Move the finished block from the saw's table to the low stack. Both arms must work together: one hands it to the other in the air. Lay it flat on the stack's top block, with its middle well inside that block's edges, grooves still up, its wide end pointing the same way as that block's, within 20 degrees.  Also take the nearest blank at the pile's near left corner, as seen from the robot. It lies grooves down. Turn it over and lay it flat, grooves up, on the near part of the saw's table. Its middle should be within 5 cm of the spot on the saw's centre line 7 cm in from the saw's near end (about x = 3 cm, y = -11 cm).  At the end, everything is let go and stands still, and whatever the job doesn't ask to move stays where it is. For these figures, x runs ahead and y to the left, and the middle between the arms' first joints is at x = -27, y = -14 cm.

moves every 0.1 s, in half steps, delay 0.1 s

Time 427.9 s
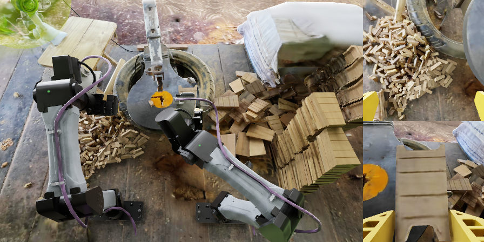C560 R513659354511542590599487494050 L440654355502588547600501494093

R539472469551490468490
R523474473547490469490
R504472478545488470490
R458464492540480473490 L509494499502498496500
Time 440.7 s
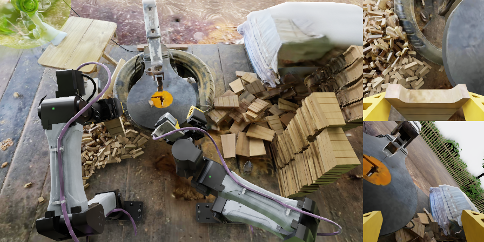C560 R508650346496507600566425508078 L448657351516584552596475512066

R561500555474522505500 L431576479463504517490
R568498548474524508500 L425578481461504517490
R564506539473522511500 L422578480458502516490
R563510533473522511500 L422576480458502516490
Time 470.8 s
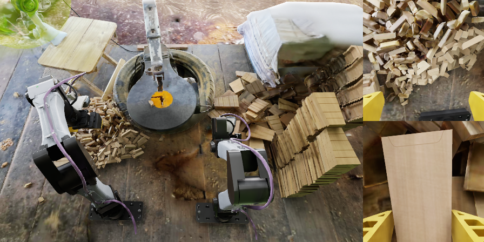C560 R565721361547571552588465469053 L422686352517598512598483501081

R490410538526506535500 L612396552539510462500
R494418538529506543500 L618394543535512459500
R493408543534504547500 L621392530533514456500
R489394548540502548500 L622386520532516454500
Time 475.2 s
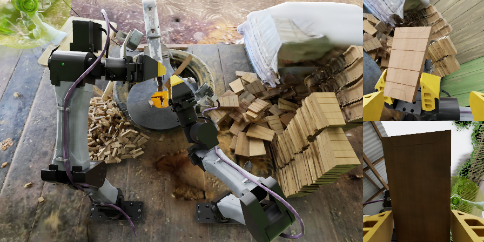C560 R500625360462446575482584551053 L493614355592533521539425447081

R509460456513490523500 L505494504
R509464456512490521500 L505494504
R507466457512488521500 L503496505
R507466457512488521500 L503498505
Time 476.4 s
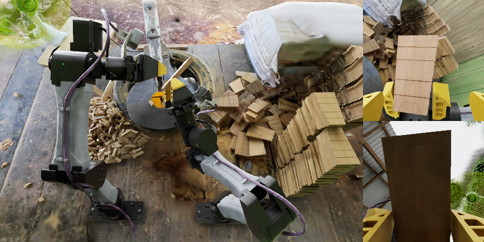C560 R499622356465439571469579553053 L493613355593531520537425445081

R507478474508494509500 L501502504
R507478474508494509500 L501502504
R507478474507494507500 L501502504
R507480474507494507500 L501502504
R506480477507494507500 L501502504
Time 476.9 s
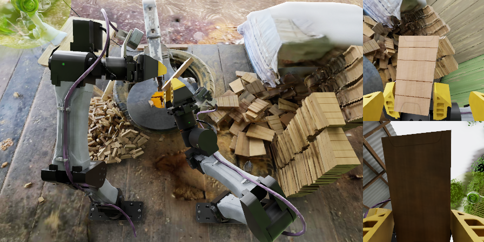C560 R500621355465439571469579553053 L493613355593531520537425445081

R504484478506494506500 L501502504
R504484481506496506500 L501502504
R502486482506496506500 L501502504
R504484481506496506500 L501502504
R502486482506496506500 L501502504
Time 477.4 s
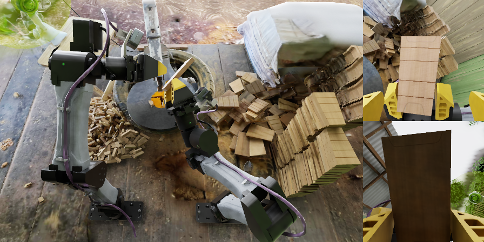C560 R500621355465438570468578553053 L493613355593531520537425445081

R502486482505496504500
R503486483503496505500
R502488484503496505500
R502488484503496505500
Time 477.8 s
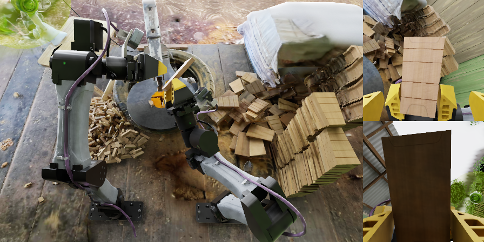C560 R500620355466437570467578554053 L493613356593531520537425445081

R502488484503496505500
R503488483503496505500
R504488485503496505500
R504488485505496504500
R504490488
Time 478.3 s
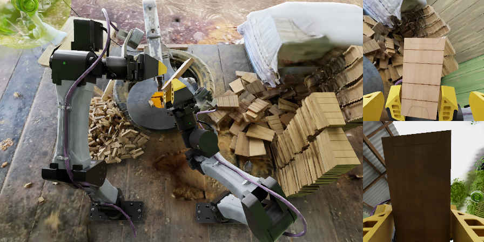C560 R500620354465437570467578553053 L493613356593531520537425445081

R504490488
R504490488
R502492489
R502492489
R501498497500500500500 L511504505499502498500
R498504504499500498500 L521506510499504496500
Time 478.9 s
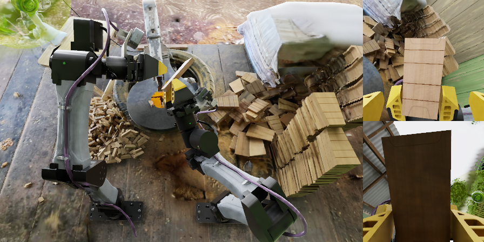C560 R500620354466437569466577554053 L494613356593531520537425445081

R498504504 L537514519500508493500
R498504504 L541522525494508492500
R498504504 L540516524496508491500
R498504504 L524504515497504492500
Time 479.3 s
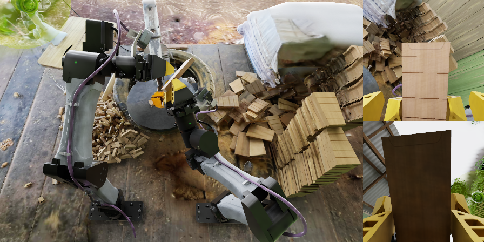C560 R500620354466437569466577554053 L499615358595529515532425442081

R498504504 L522506514497502495500
R498504504 L519510511495500496500
R498504504 L524516510493500497500
R497504502 L521516510492498498500
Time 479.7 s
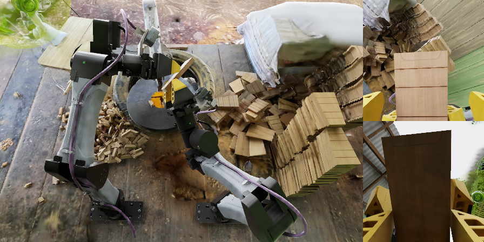C560 R500620354466437569466577554053 L504615359596525512527425439081

R497504502 L516510509494496499500
R496504501 L512508507496494501500
R497504502 L512512507496494501500
R497504502 L511512505496492501500
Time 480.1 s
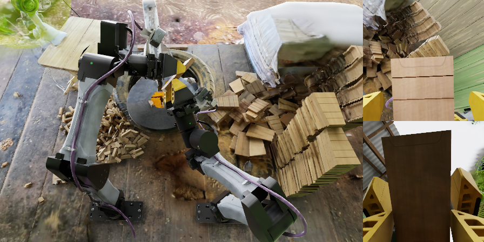C560 R500620354466437569466577554053 L507616360597524510525424440081

R497504502 L505510504497492502500
R496504501 L499504503497490502500
R496504501 L494498502499490503500
R497504502 L493500500498490504500
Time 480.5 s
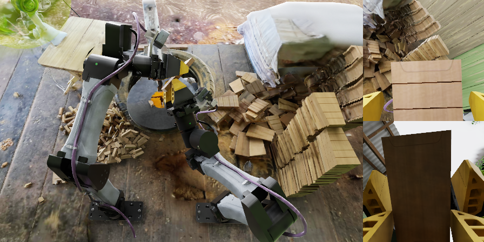C560 R500620354466437569466577554053 L509618361597523508524423441081

R497504502 L493502500498490504500
R497504502 L493502500498490504500
R496504501 L493502500498490504500
R497504502 L493502500498490504500
R497504502 L493502500498490504500
R497504502 L494502499499492503500
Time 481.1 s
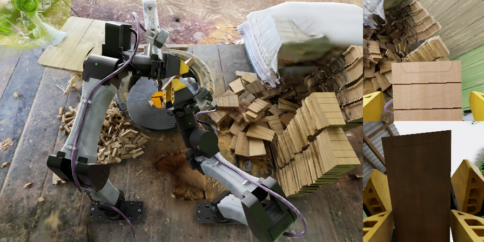C560 R500620354466437569466577554053 L509618361597524510525423441081

R496504501 L494502499499494503500
R496504501 L497502502
R497504502 L498504504
R497504502 L499504503
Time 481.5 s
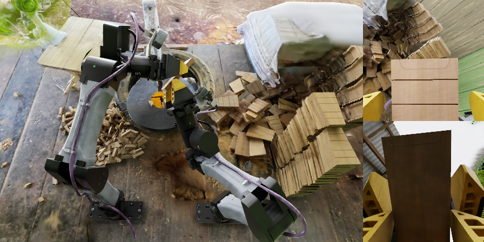C560 R500620354466437569466577554053 L508617360596524512527423442081

R497504502 L499504503
R496502501 L499504503
L499504503
L499504503
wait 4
L501500502500500500460
L501500502500500500460
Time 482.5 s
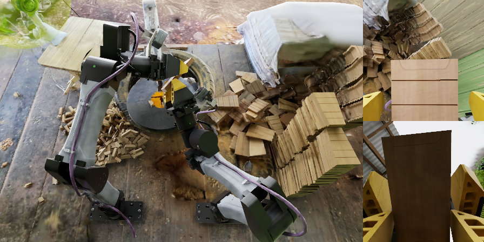C560 R500620354465437570466577553053 L508617360596525513527424442072

L499500503500500500460
L500498500500500500460
L500498500500500500460
L500498500500502500460
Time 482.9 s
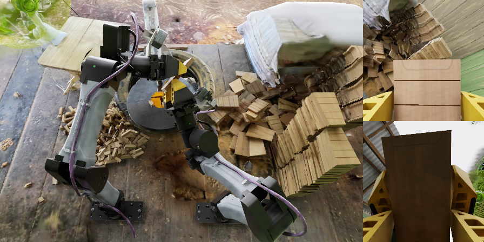C560 R500620354466437569466577554053 L508618361596525513528424442059

hold
hold
hold
hold
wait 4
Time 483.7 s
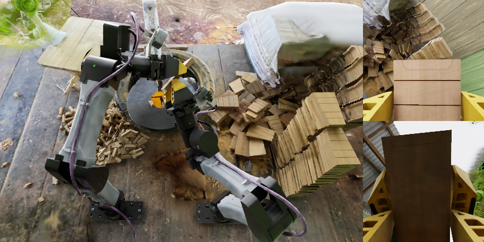C560 R500620354465437569466577554053 L508618361596526513528424442059

hold
hold
hold
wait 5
R498502501499502498532
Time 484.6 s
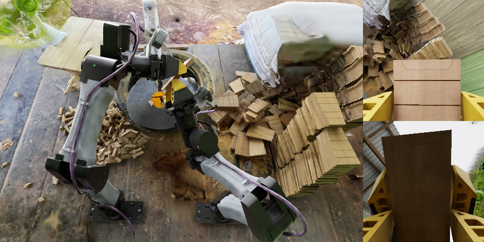C560 R500620354465437569466577554053 L508618361596526513528423442059

R498502501499502498532
R502498499500502500520
R507492496
R508488494505502504500
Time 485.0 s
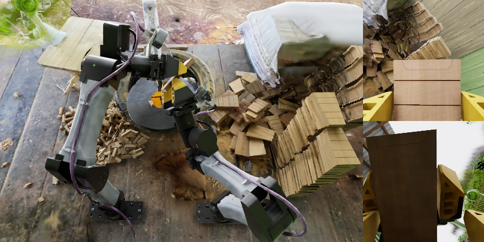C560 R499622355464440571468580551083 L508617360596525512527423442059

R509486492508502504500
R514492486508502504500
R522500478508504504500
R546510486505512504500
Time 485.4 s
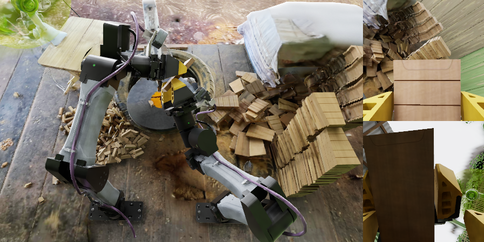C560 R498622355463440571468580551083 L508617360596525512527423442059

R572518495505522504500
R593514513505532504500 L500504500503498501490
R602508526505538504500 L502508499505496504490
R603496527508538504500 L500514500506496506490
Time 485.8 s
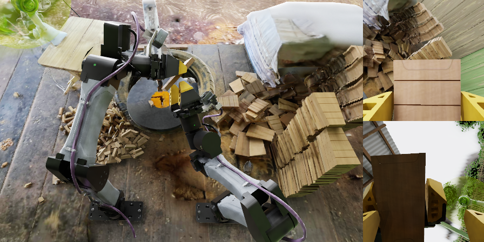C560 R506627358468443576474582551084 L508617361596525512527424441059

R602492523508538504500 L500530500510492515490
R601494521508538504500 L500544500514490522490
R594498519507534503500 L499550498518488527490
R581500513505530504500 L492564496522488533490
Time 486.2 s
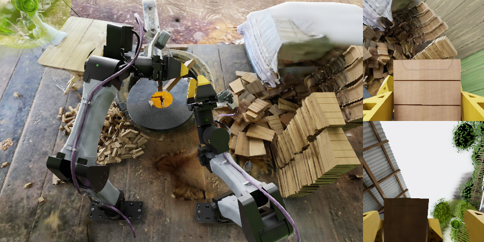C560 R520628364482444581484582554084 L509621362595529514531428438059

R571498505507526503500 L487570492527488540490
R545494496508518504500 L481578486528488546490
R530492492508512504500 L476582485529490550490
R521492488509508503500 L470584484528492553490
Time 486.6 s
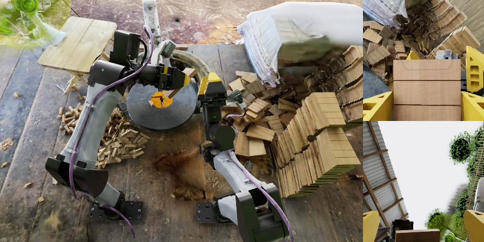C560 R528629367490445583490583555084 L510630362589540521543442431059

R520490487509508503500 L466586485527494554490
R520490487509508503500 L462586480525498555490
R517488486509508503500 L458584477526500557490
R516488484509508503500 L454578475525502558490
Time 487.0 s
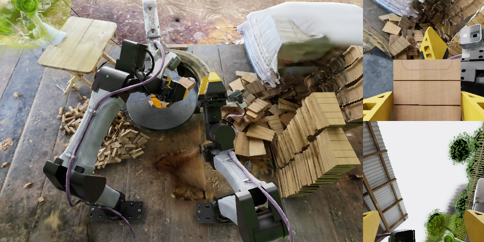C560 R529630368490445583490583554084 L508641361578556528554463424059

R517488486509508503500 L451574473525504558490
R517488486509508503500 L449572474521506556490
R516488484511508505500 L449572474518506553490
R519488485511508505500 L456556477513504542490
